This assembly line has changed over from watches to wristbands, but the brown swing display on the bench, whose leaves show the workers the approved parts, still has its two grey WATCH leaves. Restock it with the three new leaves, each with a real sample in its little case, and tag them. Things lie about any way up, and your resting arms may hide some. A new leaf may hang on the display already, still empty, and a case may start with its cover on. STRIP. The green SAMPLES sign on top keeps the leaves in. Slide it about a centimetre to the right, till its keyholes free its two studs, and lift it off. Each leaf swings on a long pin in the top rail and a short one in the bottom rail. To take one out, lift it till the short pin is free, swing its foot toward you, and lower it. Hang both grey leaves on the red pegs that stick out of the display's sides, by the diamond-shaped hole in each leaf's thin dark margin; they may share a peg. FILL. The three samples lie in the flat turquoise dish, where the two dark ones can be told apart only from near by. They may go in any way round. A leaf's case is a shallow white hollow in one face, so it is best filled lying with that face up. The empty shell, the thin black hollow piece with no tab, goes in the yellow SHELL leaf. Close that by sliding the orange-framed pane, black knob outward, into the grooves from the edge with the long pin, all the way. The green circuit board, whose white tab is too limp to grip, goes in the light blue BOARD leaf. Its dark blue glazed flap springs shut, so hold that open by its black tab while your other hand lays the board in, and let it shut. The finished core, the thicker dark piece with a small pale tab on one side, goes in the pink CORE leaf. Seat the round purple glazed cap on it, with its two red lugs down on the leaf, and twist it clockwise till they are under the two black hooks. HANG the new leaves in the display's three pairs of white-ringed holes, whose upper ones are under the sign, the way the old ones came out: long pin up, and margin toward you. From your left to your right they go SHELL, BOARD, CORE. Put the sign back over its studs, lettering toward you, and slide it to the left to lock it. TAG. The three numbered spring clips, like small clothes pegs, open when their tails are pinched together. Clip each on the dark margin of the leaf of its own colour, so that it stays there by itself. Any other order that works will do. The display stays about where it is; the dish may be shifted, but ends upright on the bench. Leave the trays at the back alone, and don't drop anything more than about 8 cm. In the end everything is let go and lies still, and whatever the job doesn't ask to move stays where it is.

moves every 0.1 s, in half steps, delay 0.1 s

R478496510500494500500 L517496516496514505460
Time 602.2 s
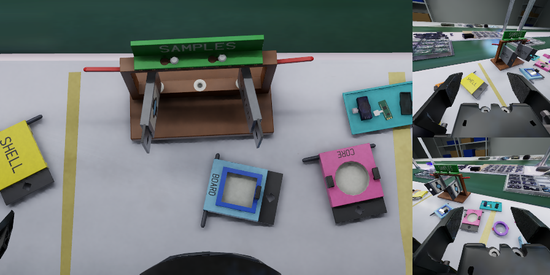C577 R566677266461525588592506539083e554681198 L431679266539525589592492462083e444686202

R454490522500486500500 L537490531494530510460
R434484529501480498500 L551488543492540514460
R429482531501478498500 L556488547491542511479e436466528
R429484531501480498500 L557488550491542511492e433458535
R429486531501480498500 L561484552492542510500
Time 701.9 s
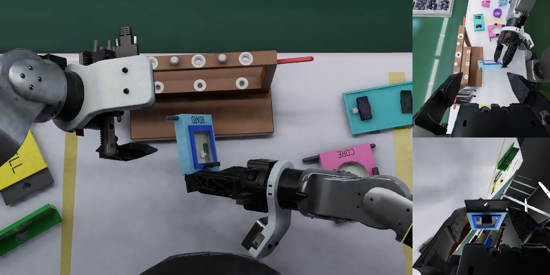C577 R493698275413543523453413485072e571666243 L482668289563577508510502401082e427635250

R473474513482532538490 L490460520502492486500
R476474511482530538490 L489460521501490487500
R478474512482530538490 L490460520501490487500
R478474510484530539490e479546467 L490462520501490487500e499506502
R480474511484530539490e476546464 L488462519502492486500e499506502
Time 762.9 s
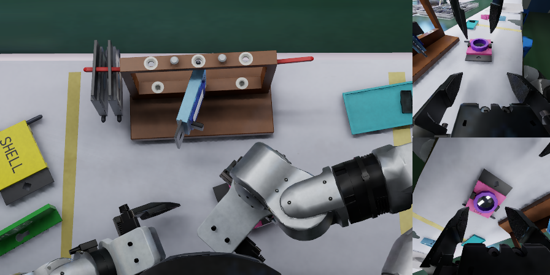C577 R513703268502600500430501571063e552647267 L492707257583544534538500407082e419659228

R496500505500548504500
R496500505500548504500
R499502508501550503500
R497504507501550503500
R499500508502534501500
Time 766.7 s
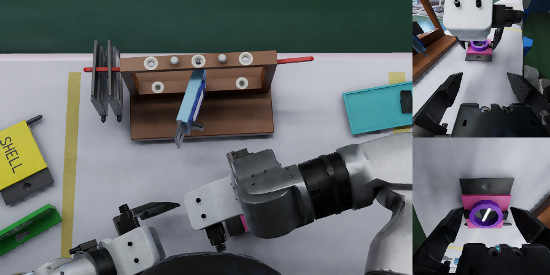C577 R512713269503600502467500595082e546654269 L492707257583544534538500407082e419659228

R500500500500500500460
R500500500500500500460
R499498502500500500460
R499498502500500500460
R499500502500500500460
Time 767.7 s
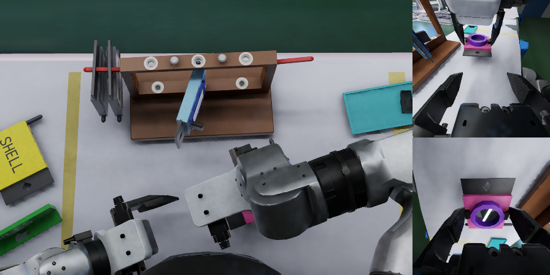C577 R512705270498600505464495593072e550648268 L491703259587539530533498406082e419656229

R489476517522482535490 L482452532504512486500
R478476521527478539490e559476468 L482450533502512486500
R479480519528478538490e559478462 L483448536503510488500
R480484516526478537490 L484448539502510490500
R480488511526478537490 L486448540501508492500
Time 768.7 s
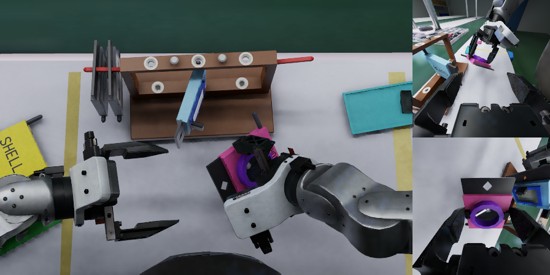C577 R508699278446577532462443572072e572645251 L487684272595528514516496401082e419649234

R486488518533480535490 L494454552503500503500
R489488517531480535490 L495452552
R492488514531480535490 L498452551502498505500
R494488515529480534490 L498452551502496505500
R495490513529480534490 L500452552502496505500
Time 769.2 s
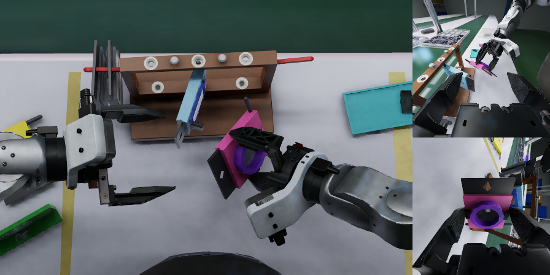C577 R506697283424552539472419552072e575648246 L487675281594531513514497401082e420647238

R495492513529480534490 L500452552502494505500
R495492511527480533490 L497450553501492507500
R499492513527480533490 L495450552503490508500
R501494507517486522490 L495462537502492505500e506502516
R503496508514488519490 L492464534502492505500e505502513
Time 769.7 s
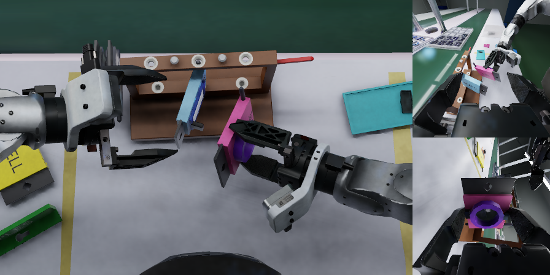C577 R504696285409524534487406531072e573654249 L487668289592537514517497401082e421646242

R504494512513490521490 L492458534505492504500
R500496511515488521490 L491454537507490505500
R505496509509494515490 L494466526504492502500
R505496513505498509490 L491470522504492502500
R504496517 L491468520504494502500
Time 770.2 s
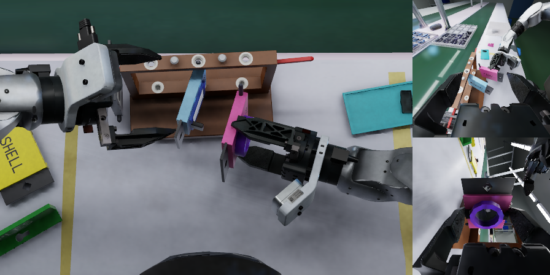C577 R504696287405511530496403524072e570658251 L486665293589542517521497402082e422645245

R501496518503500503490 L493466521504494500500
R501494518 L494468519504494500500
R502494516503500503490e495510502 L493470517504494500500
R503492514e495510502 L493470517504496500500
R502492516 L496470516505496498500
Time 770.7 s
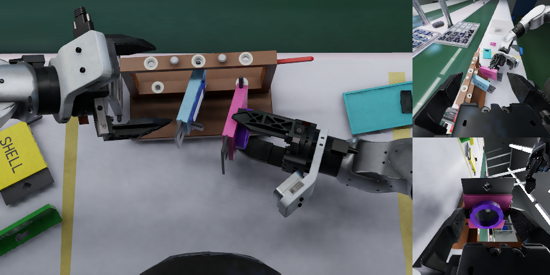C577 R504696290405509529497403523072e568659253 L485663295588544519523497403082e423644246

R501494513501500503490 L495470517506496500500
R500496511 L495472513507496499500
R501494509 L495476511505496498500
R502492505 L496478509505496498500
R502490505 L496478509505496498500
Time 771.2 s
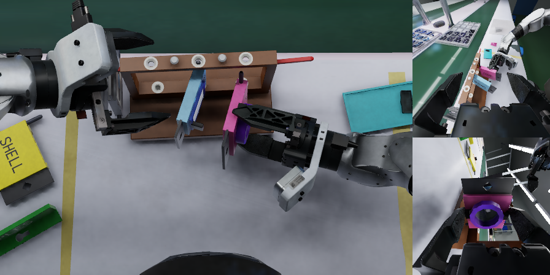C577 R504696291405510528497403523072e567660253 L485662296587545519523497403082e423644247

R502490505 L496478509506498496500
R502490505 L498478510506498496500
R502494505 L499482508505498498500
R501496503 L500488504
L499494502
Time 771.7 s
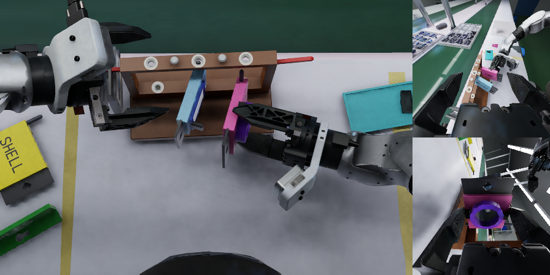C577 R504695292405509528498403522072e567660254 L485659297587544521524499403082e423643247

hold
hold
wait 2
R501500509502500501490
R505500515
R505502515
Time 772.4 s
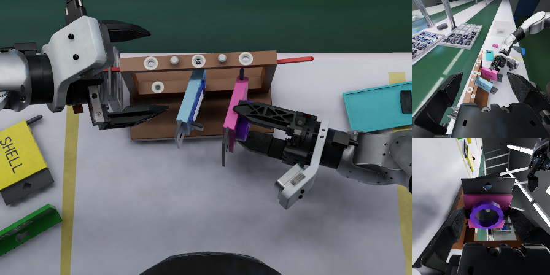C577 R505695293405507529499402521072e567660254 L484659297587544522525499403082e423643247

R502504505
R501506498
R499498497
R498490499
R500484500
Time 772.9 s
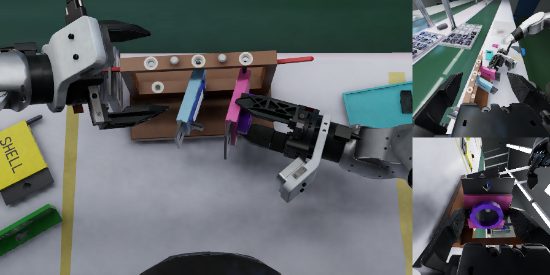C577 R505694294405508529498402521072e566660255 L484659297587544522525499403082e423643247

R498480504
R499486502
R498494499
hold
hold
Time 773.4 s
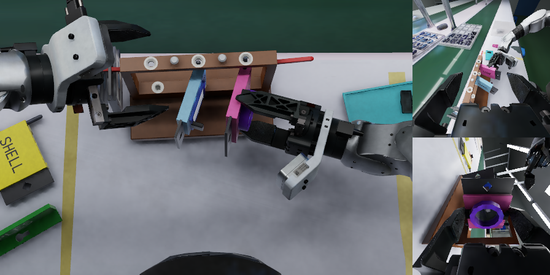C577 R505692295405508529498402521072e567659254 L484659297587544522525499403082e423643247

hold
R497492501
R495486502
R495486507509500504490
R496488509518500503490
R495500511533500503490
R497512512539500501490
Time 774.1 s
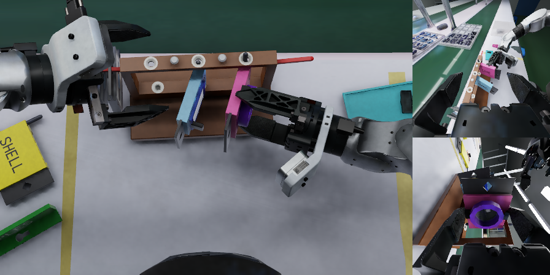C577 R505690296405504530500401513072e567659255 L484659297587544522525499403082e423643247

R498514510530500500490
R498510504516498498490
R497506501507498499490
R498510499
R498516499
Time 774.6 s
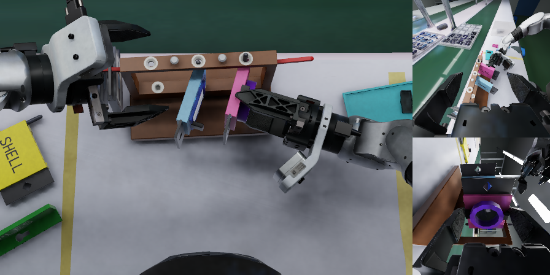C577 R505691297405500530500400500072e565661255 L484659297587544522525499403082e423643247

R498518499
R498522499
R497526497
R497528497
R497524497
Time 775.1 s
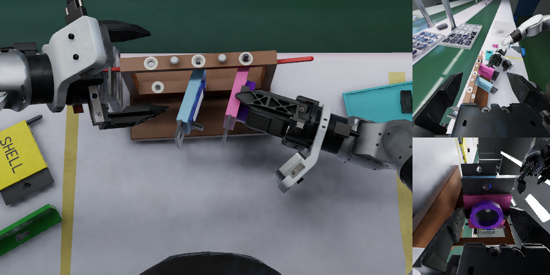C577 R505693297405497530503400499072e564662256 L484659297587544522525499403082e423643247

R499520497
R497518497498500495490
R497516497
R497514497
R497516497
R497514497
R497512497
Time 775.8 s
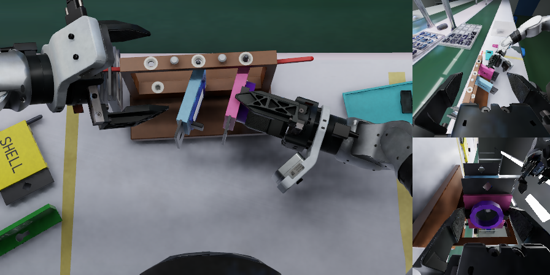C577 R505693298405497530503400499072e564663256 L484659297587544522525499403082e423643247

R499512497
R499512497
R499510497
R497510497
R497512497
R499512497
R499510497
R499512497
R499512497
R498506495
R497500492
R498504495
R500506496
R498510495
R499512497
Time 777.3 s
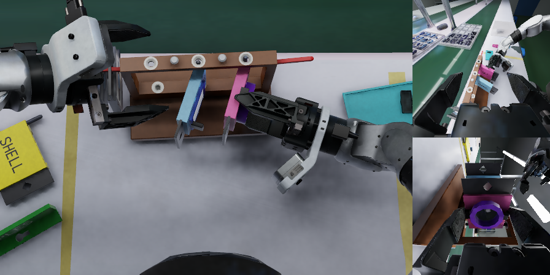C577 R505694297405499531501400499072e564663255 L484659297587544522525499403082e423643247

R497512497
R498512495
R496510494
R496510494
R496510494
R496510494
R496510494
R496510494
R496510494
R496510494
R496510494
R496510494
R496510494
R496510494497498497514
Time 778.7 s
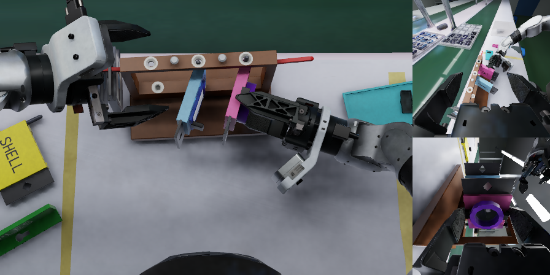C577 R505694297405498531502400499072e564663256 L484659297587544522525499403082e423643247

R496510494499498497511
R498508495499498497509
hold
R504500500
hold
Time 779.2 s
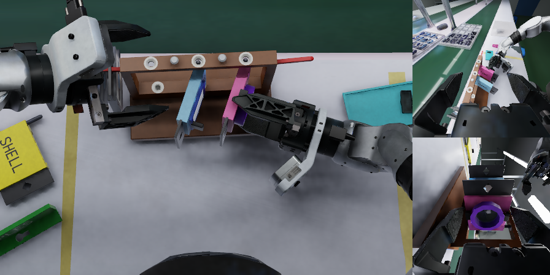C577 R504695297405500530500400499081e563663256 L484659297587544522525499403082e423643247

hold
hold
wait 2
R504500500 L477516493507510509500
R510500498 L456530486513522521500
R512500496 L439540485516528528500
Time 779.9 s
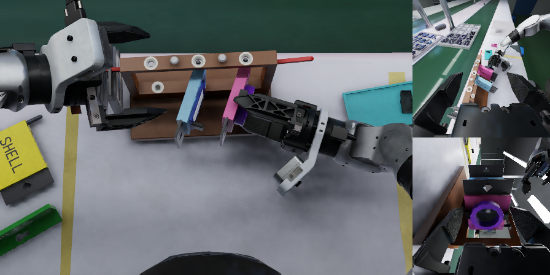C577 R505695297405500530500400499081e564663255 L482660296587546518519503402082e423643247

R513500495 L437544484517530533500
R513500495 L438546483517530533500
R513500495 L438548483517530533500
R512500492 L440548483517530533500
R514502493 L440548483517530533500
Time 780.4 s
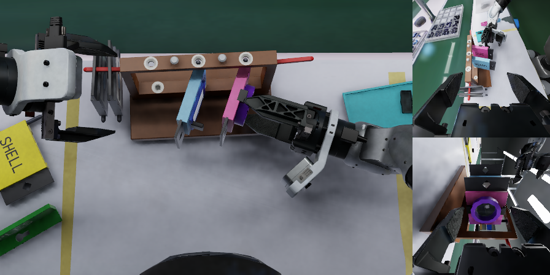C577 R508695296405500531500400499081e565662255 L469669293577564506493517402082e423644245

R514502493 L442548482515532532500
R511502494 L444548483515532532500
R513502495 L445548486515532532500
R515502495 L445548486514532534500
R515502495 L446548484512532533500
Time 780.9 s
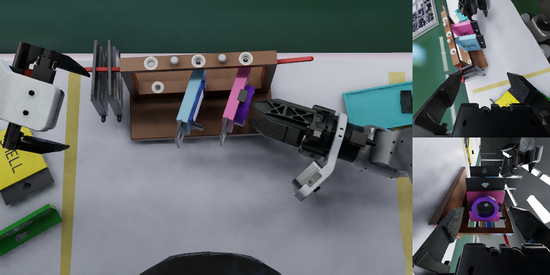C577 R511695295405499530500400499081e566662254 L457678290560580498465524409082e423646246

R513502495 L446548484512532533500
R516502494 L446550484512532533500
R516502494 L447552487512532533500
R517500490 L446552484509532534500e501492503
R519500486 L446554484509532534500e501490503
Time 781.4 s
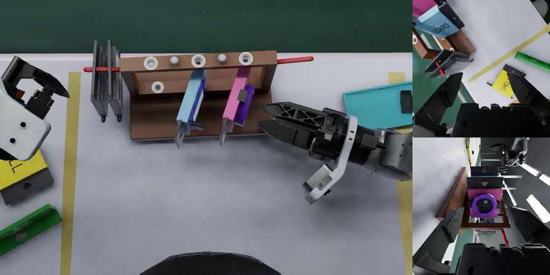C577 R514695294405499530500400499081e568661253 L446688288539592496440522423082e423647247

R520498483 L444556483507532535500
R516496478 L443560480505530535500
R516494478 L448554485507530531500
R513496479 L454548485506526526500
R510496482 L463538489504522521500
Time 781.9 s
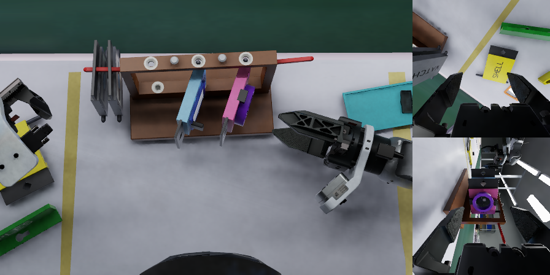C577 R519694290405500531500400499081e570659250 L436699285515599497420510441082e423647247

R505498489 L477522493503514514500
R504498491 L481518494502510512500
R506500490 L483518493501510509500
R507500488 L482520492500510511500
R506500490 L485516494501508509500
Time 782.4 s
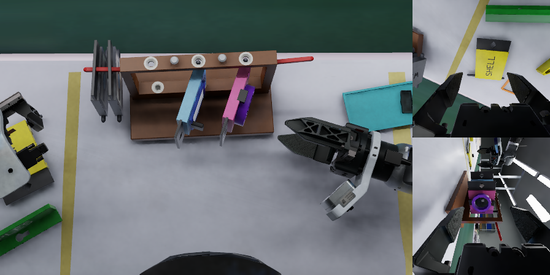C577 R520693288405500530500400499081e572658248 L431703285506600498414504449082e423648247

R504498491 L488514493501506507500
R503500493 L490512494500506504500
R503500493 L490510494500506506500
R503500493 L488510493500506506500
R505500493 L490512494500506506500
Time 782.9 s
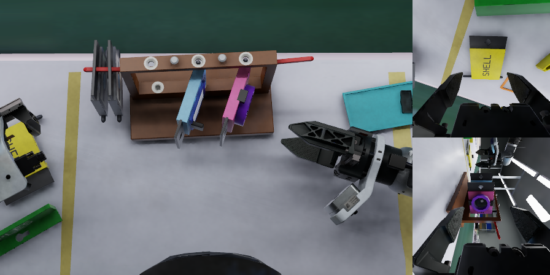C577 R521692287405500530500400499081e572657248 L429705285501600500412501453082e423649247

R502502494 L492510494
R502502496 L495506496
R502502496 L498504495
R502502496 L500504494
R500502496 L500504494
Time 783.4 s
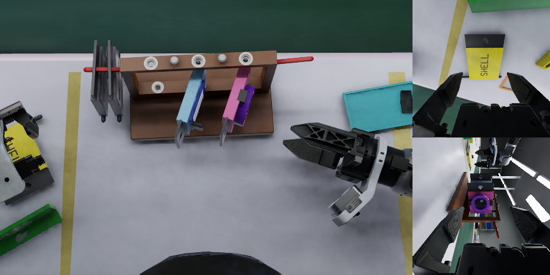C577 R521692287405500530500400499081e573657247 L428706285499600500411499455082e423649247

L500504496
L497502497
L497502497
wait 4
L502510501
L505518504501500498500
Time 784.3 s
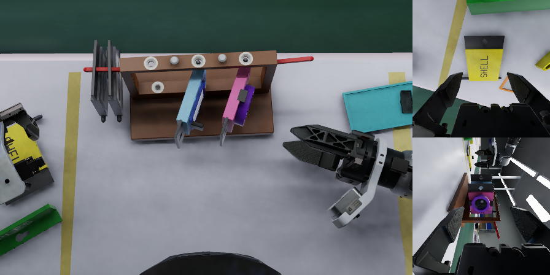C577 R521693286405500530500400499081e573657247 L428706284499600499411499455082e423649247

L505516504
L505516504
L502514505
L502516505
L502508505
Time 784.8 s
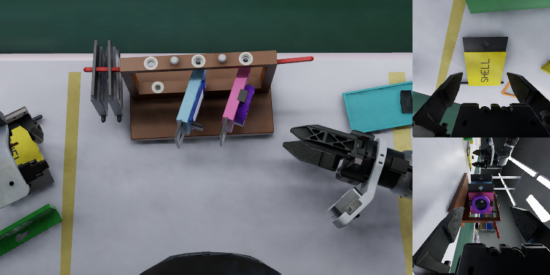C577 R521693286405500530500400499081e573657247 L429710284500600499411499455082e423651247

L501508503
L503508503
L503510503
L505510504
L503508503
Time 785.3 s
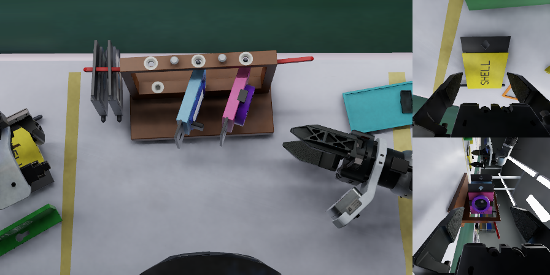C577 R521693286405500530500400499081e573657247 L429712284500600499411499455082e424652247

L502504505
L502502505
L505500504
L505498504
L505498504
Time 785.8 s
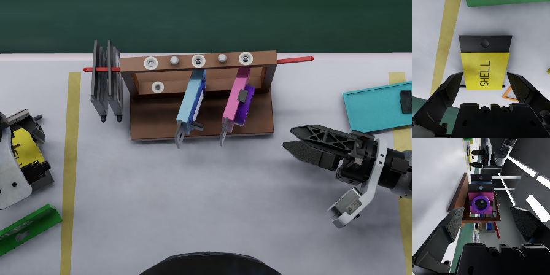C577 R521693286405500530500400499081e573657247 L428713284500600499411499454082e424652247

L505498504
L503498503
hold
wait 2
L502500501500500500460
L502500501500500500460
